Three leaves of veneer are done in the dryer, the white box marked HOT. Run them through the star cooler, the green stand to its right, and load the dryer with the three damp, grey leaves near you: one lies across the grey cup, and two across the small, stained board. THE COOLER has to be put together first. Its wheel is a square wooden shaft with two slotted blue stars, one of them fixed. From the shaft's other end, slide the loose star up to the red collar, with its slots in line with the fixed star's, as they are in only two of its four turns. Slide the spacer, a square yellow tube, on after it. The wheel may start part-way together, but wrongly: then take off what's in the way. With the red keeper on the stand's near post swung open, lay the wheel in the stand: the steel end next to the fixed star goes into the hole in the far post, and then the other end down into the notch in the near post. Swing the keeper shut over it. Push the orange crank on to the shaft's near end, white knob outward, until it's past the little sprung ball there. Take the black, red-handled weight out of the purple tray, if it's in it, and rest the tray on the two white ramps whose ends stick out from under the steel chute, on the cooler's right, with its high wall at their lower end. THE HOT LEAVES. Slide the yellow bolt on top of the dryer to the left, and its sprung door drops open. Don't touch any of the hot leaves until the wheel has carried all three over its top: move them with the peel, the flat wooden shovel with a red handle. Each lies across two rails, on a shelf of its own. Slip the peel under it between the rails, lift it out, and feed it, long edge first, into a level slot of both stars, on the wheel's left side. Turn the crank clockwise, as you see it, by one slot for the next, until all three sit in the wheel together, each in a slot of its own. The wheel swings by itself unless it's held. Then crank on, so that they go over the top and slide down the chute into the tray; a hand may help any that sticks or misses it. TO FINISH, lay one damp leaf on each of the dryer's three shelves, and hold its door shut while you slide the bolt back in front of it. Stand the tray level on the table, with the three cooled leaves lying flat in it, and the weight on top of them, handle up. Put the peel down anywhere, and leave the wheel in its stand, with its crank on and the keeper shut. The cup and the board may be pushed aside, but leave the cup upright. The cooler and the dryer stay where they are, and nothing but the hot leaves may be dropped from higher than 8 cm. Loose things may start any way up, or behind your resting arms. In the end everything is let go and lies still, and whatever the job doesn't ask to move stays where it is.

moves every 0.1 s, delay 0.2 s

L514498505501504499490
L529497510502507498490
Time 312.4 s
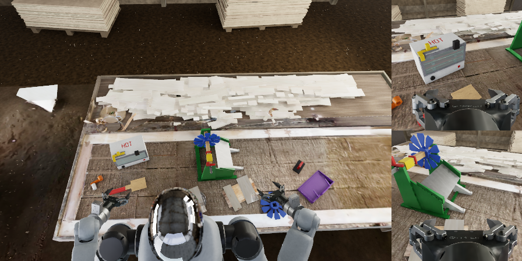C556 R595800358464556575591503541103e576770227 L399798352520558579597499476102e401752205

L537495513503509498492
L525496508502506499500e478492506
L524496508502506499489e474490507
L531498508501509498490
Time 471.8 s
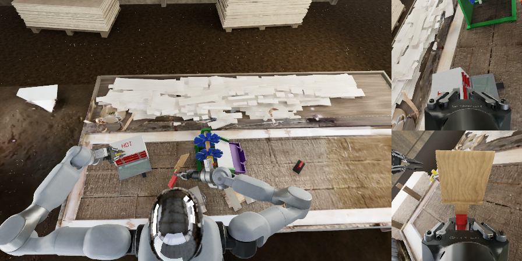C556 R469799373421554527560564547022e610745317 L400784398543575551527544414016e342711276

R480509515487514498490 L539513478514495491506
R479508515488513499490e470524517 L538514478514495491508
R480509515488512498490e469523516 L537515478513494491506
R486506509492508499490 L526511484508497494500
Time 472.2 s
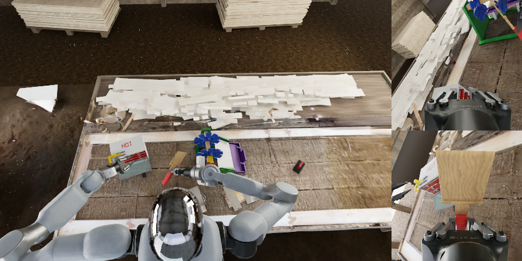C556 R461802378429563531570569521022e601753325 L413788391545555571541558429025e343711264

R486505510492509499490 L527512484508497493506e497495520
R485510513488512498490 L527511487513494492505
R486505509492507499490 L524515483506498494500
R487504512493508499490 L522514485506498494508
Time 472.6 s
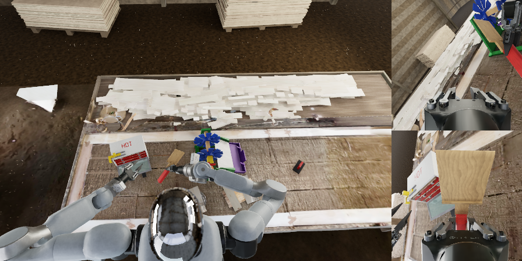C556 R455806383435569531573568500022e591760331 L423791387543536583552565444032e343710269

R486509514490512498490 L525511489513494493507
R485505510493508500490 L522517485507497495505
R487505510492508499490 L520519487506498495506
R488507512490510498490 L518515492510496493505
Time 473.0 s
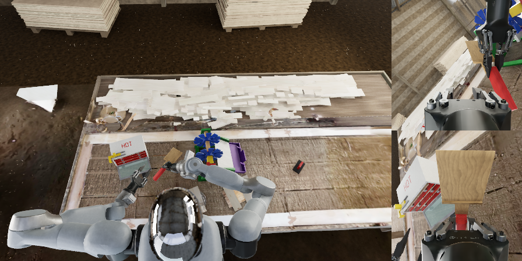C556 R449808387440574530573566482022e580764336 L433796382541520589561567457040e344715288

R486504511493508499490 L521519488507498494500e516540536
R494502507497504500490e487506502 L509520495504500496505e510529514
R498501502e495504498 L503518501503502496500
L501516504502502497500
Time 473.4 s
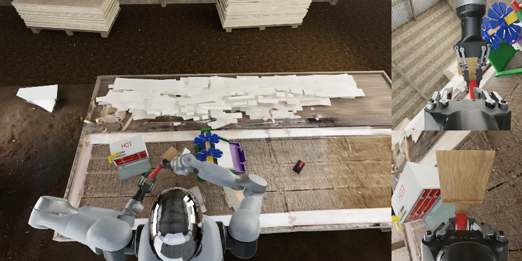C556 R444810390445578528571562468022e572766339 L441802378539507592568565466045e349727305

L500513503501501498500
L501510502501501498500
L501508501501501498500e502511497
L501507501e501510494
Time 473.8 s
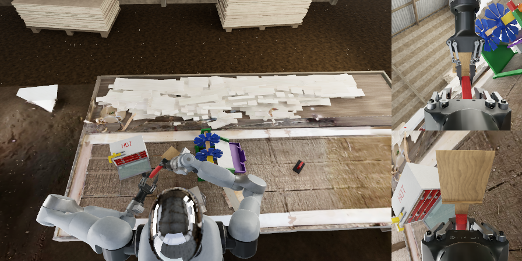C556 R444810391445578528571562467022e571767339 L441807379542503591570563466048e351733308

L500507501501500499500
L500506501501501498500
L501506501
L500505501
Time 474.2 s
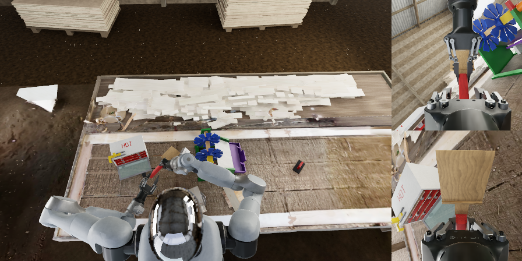C556 R444810391445578528571562467022e571767339 L442809380542501591570563466048e352736307

L501502500e500505495
Le499504494
hold
hold
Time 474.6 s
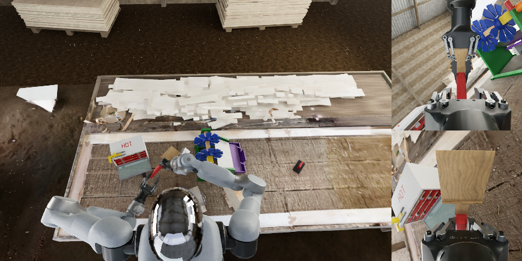C556 R444810391445578528571562467022e571767339 L442811380543500590571562466048e353738307

hold
L503500509
L506499516
L506496517
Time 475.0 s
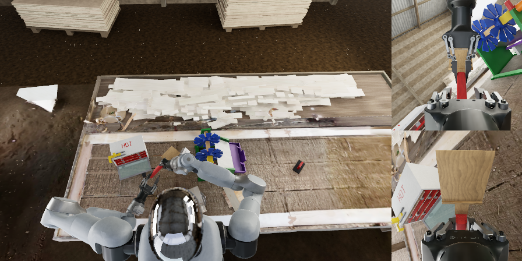C556 R444810391445578528571562467022e571767339 L442811380543500590571562466048e353738307

L505497514
L505499512e502506500
L506498512e502507499
L503500508
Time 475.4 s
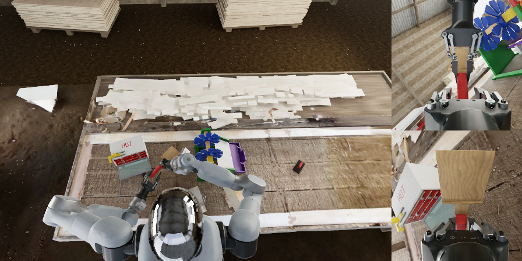C556 R444810391445578528571562467022e571767339 L444811386543500590571562466048e354739309

L502501505
L503500505
L504500506
L504499507
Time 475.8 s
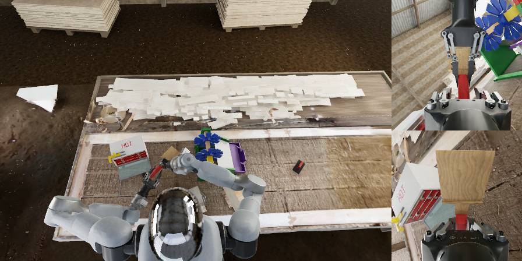C556 R444810391445578528571562467022e571767339 L445811388543500590571562466048e354740308

L503498507
L502498505501500500460
L501499503501500500460
L500499502501500500462
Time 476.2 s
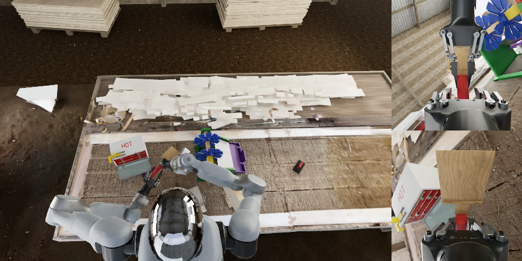C556 R444810391445578528571562467022e571767339 L447811390543500590571562466043e355740309

L501499501501500500475
L500499501500500500475
L500499501500500500475
hold
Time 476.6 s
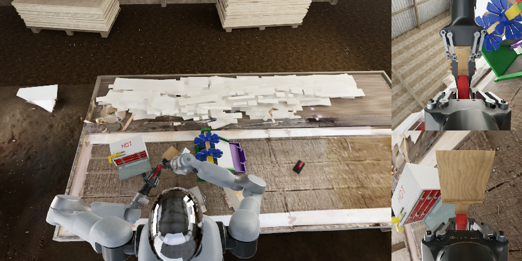C556 R444811391445579528571562467022e571767339 L447811391543500590571562466027e355741310

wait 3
R500500500500500500527
R500500500500500500527
R500500500500500500525
R500500500500500500525
R500500500500500500525
R508490496500500500525
R515479492500500500525
R519471490500500500525 L498502501
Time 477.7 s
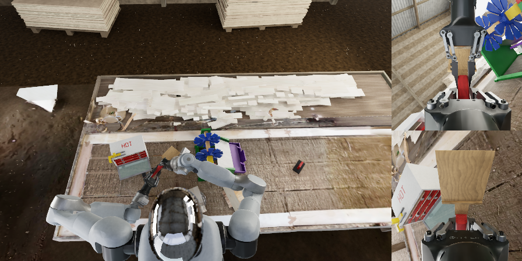C556 R444810391445579529571562466022e572766339 L447810391544499590571562466027e355740310

R518467489500499500524 L491506503
R513481495501500500511 L498501499500500500480
R506493500 L500501498500500500480
R502501500 L500501498500500500479
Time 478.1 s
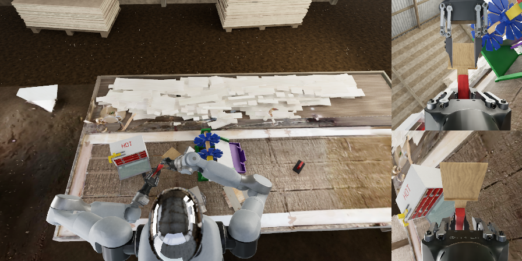C556 R451800387445579528571562466046e577764338 L447810391543500590571562466022e355740310

R502502501
R502502501 L501501498
R502502500 L501501498
R502502500
R502502501
R502502501
R502502500
R502502500
R502502501
R502502501
R518487496502500501500
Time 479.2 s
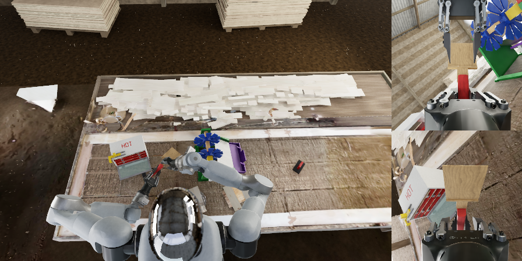C556 R451799387445578529571562467048e579763337 L447811391543500590571562467022e355741310

R534472491505499503500
R545466490508499504500
R546469487508499504500
R543480487506499504500
R539487489506499503500e539490457
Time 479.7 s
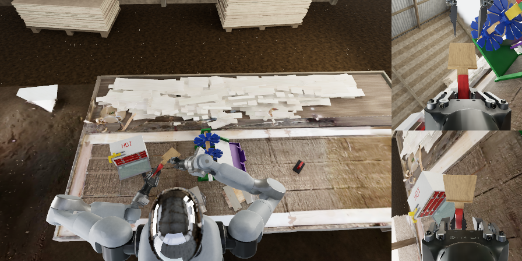C556 R464789384441573533568568472048e592759330 L447811391543500590571562466022e355741310

R537493489505499503500e535489455
R536494489505499503500
R539497489505500503500
R539498489505500503500
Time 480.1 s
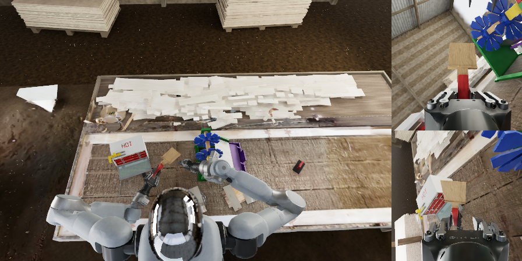C556 R478783379436566538564574480048e608753313 L447811391543500590571562466022e355741310

R525502492
R525503493503500500500
R530500491505499502500
R541504490505500501500
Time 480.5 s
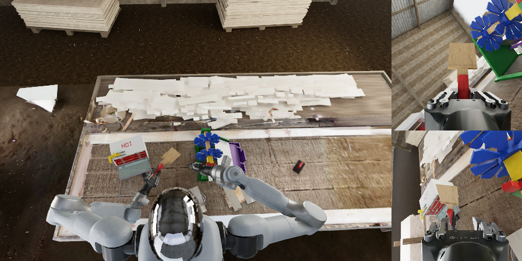C556 R490781376432561542561578485048e619741298 L447811391543500590571562466022e355741310

R526505492
R526506492502500500500
R530503490505499503500
R541509489505500502500
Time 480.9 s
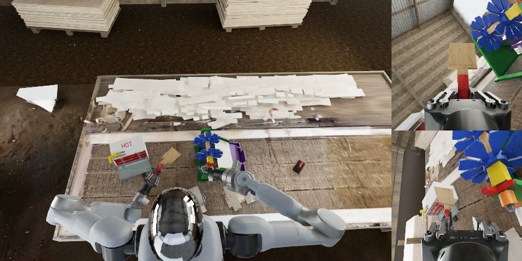C556 R500781373430555545558581491048e625724286 L447811391543500590571562466022e355741310

R528510493
R527512493501500499500
R530510492504499502500
R540516491504500502500
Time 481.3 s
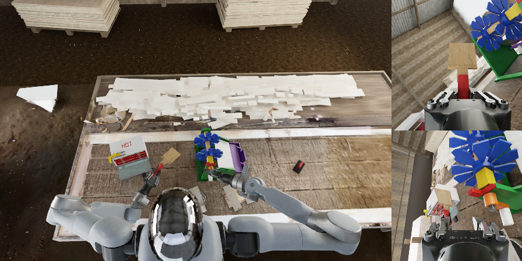C556 R511781369427549548554584497048e627706279 L447811391543500590571562466022e355741310

R536525491503501501500e497479503
R530532493502501500500e499494507
R524532493501500500500
R516520497
